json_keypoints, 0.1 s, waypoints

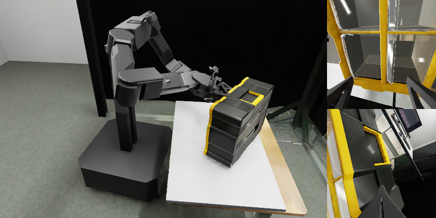R 648 -263 348, 90 16 -40, 42 -51 75, 0. L 677 -26 206, 89 -40 21, 20 -7 -98, 84. Base. Camera 614 -1216 888, -22 80 -56, 96 27 0
{"right": {"points": [539.5, -282.7, 395.5, 643.7, -258.3, 340.4, 652.1, -268.5, 355.4]}, "left": {"points": [570.3, 21.9, 180.8, 687.6, -29.8, 155.4, 667.2, -22.3, 256.6]}, "base": [0.0, 0.0, 0.000]}

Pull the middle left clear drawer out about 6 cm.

{"right": {"points": [542.1, -282.7, 392.7, 645.6, -257.8, 336.4, 654.2, -267.9, 351.4]}, "left": {"points": [571.3, 20.9, 180.3, 688.3, -32.4, 154.9, 667.4, -23.4, 257.7]}}
